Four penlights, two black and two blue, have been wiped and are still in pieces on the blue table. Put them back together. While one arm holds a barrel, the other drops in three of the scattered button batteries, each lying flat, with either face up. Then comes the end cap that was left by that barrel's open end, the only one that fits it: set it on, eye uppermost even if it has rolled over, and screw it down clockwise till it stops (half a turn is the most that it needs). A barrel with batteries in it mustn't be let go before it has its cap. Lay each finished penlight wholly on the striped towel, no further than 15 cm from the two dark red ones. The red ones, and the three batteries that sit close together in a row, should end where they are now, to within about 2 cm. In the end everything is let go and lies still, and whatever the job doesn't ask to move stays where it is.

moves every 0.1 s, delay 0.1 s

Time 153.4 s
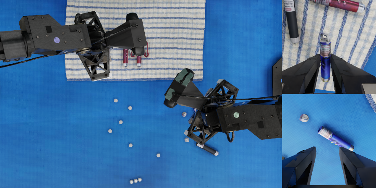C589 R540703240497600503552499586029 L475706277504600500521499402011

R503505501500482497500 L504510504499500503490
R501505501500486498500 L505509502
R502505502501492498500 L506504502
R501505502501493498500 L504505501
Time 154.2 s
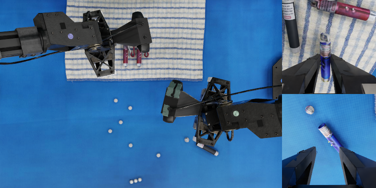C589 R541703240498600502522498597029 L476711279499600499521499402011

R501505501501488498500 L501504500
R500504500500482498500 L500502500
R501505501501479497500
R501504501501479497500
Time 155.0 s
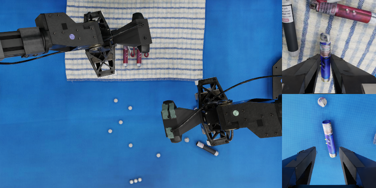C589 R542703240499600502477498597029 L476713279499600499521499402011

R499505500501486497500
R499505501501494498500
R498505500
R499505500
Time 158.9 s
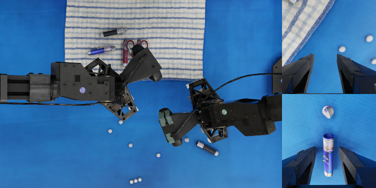C589 R541713240501600502463499593029 L483706251499600499560500420028

L503508488500496500500
L502512494
L502514495
L500513496
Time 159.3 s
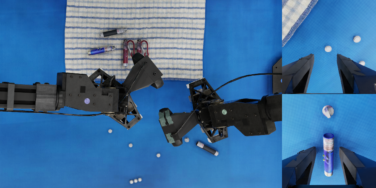C589 R542713240501600502463499593029 L485709247500600499564500423028

L499510496
L498510497
L497510498
L497511499
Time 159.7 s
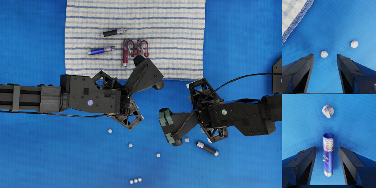C589 R542713240501600502463499593029 L486712246500600499564499423028

L496511499
L496510499
L495507499
L495504499
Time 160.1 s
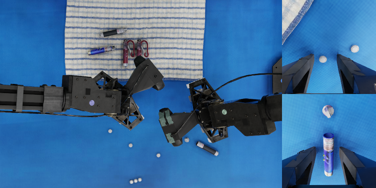C589 R542713240501600502463499593029 L486714246501600499564499423028

L495504499
L495503499
L495503499
L495503499
L495503499
L495503499
L495504499
L495503499
R500500500500500500471 L495503499501499501479
R500500500500500500471 L495504499501499502479
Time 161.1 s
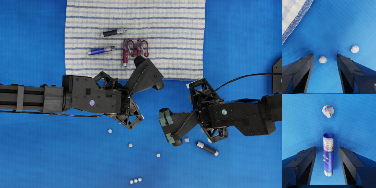C589 R542713240501600502463499593023 L486715246501600499564499423024

R500500500500500500484 L495504500501500502489
R500500500500500500489 L495504502
R500500500500500500489 L496503501
R500500500500500500489 L495504501
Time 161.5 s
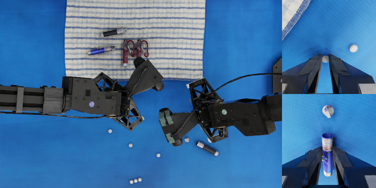C589 R542713240501600502463499593012 L486715245501600499565499424007

R499486500497500508490 L496503502
R499472500495500516490 L497503502
R495469500494501522490 L497503501
R493474501494502523490 L496503501
R492482502495502523490 L496503501
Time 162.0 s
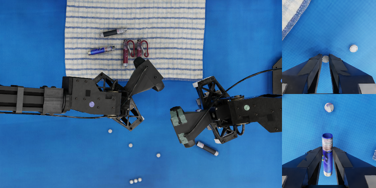C589 R541705240482598496464498593012 L486715245501600499565499424007

R491487503496503523490 L496503502
R488490503496503523490 L496503502
R488492503496503523490 L497503502
R486494504496504523490 L498491502
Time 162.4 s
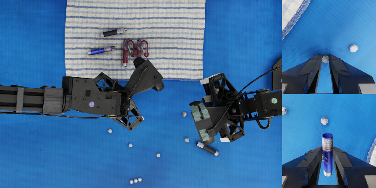C589 R538701240456589490467494594012 L486715245501600499565499424007

R484495504496504523490 L499479502
R482497504496504523490 L505470501500505500500
R480499504496504523490 L516460500499509497500
R478502507496507522490 L523457500499513496500
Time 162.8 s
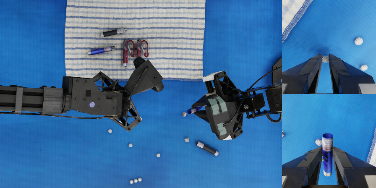C589 R533698240432572486472491596012 L484711246496600500562503421007

R478504508495507521490 L526458500499515496500
R478504506495505521490 L528460501499516496500
R477504506495504522490 L528464502499516497500
R477503507494504522490 L528467503500516498500
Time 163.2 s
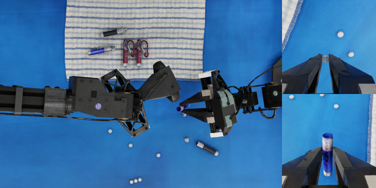C589 R524698241415550487480492598012 L491700245497600500545501411007

R479503507494504522490 L527468504500515498500
R479503507494503522490 L528468503500516498500
R479502506494503523490 L529469503499517497500
R485500505496502515490 L521477504499510497500
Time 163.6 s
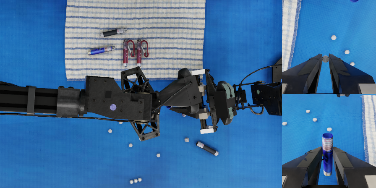C589 R517699243404525487486495599012 L500691245497600500525501403007

R487500504496502514490 L521485504499507498500
R488501503497501514490 L523489504500506498500
R487500504496501515490 L524489503500506497500
R491500504497501510490 L517490503499503497500
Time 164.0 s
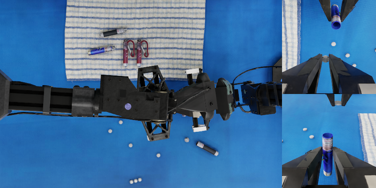C589 R513699243401507488488498599012 L506688246496600500515501401007

R495500503499501505490 L515493503
R498502503 L514495504
R499502502 L514496504
R499501502 L513496504
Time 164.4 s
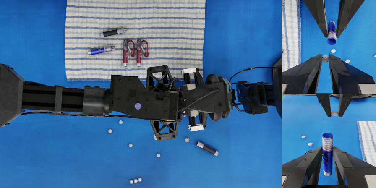C589 R511699244401501488488499599012 L510689246497600500513500401007

R499502502 L512494503
R499501502 L512494504
R499501502 L512494503
L510493502
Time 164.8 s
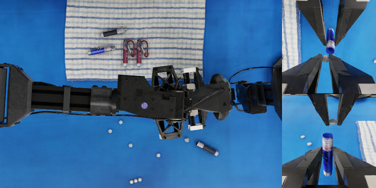C589 R511699244401501489489499599012 L513690246496600500513500401007

L507492503
L505490503
L504490502
L504491502
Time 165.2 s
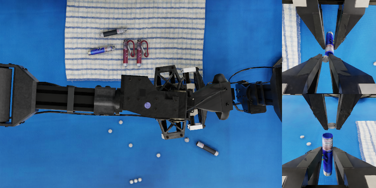C589 R511699244401501489489499599012 L514691246496600500513500401007

L505490503
L504491502
L503492502
L502494501
L501495501
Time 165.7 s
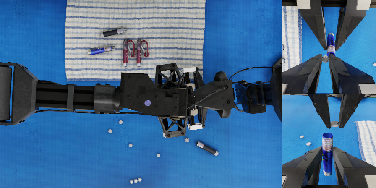C589 R511699244401501489489499599012 L515690247498600500513500401007

L500495499
L500496500
L499497499
L500496499
hold
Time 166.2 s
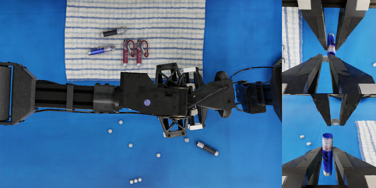C589 R511699244401501489489499599012 L515689247499600499513500401007

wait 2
L498503498
L497506496
L496508495
L496509495
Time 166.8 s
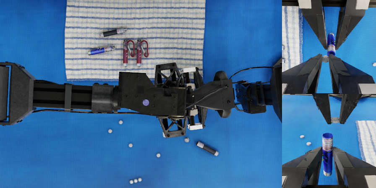C589 R511699244401501489489499599012 L515689247500600499513499401007

L495509493
L495511492
L496509492
L497506493
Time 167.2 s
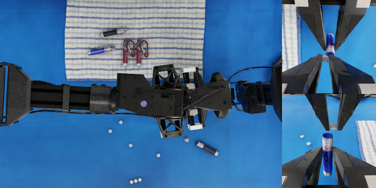C589 R511699244401501489489499599012 L514692246500600499513499401007

L498503495
L498503495
L499502496
L498503496
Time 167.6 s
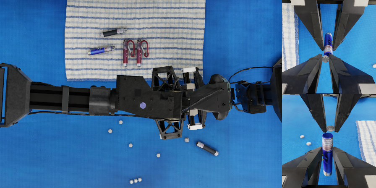C589 R511699244401501489489499599012 L513692245500600499513499401007

L498503498
L500501499
L500501500
hold
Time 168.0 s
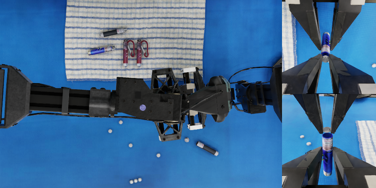C589 R511699244401501489489499599012 L513693245499600499513500401007

L500500500500500500521
L500500500500500500521
L500500501500500500513
hold
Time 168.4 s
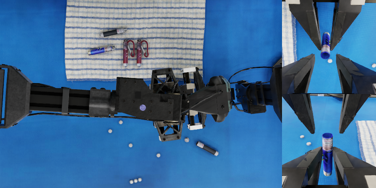C589 R511699244401501489489499599012 L513693245499600499513500401027

L492490499
L483481498
L473490495
L467506493
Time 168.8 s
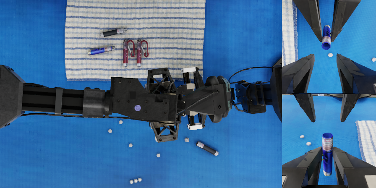C589 R511699244401501489489499599012 L509690244499600499513500401027

L467519492
L474529495
L481536497
L486538497
